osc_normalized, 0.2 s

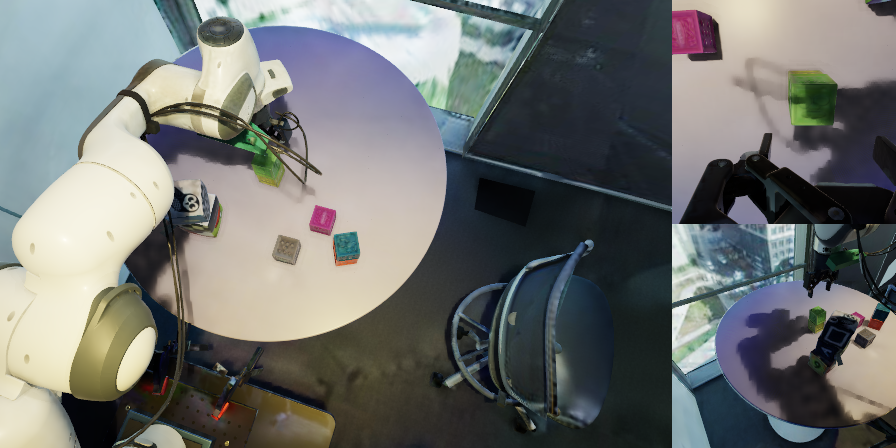R 721 0 184, 1 -1 -100, 4 100 -1, 87. Camera 321 -304 1051, 28 9 -95, 30 -95 0

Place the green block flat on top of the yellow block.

[-0.002, -0.001, 0.000, 0.000, 0.000, 0.000, -1.00]
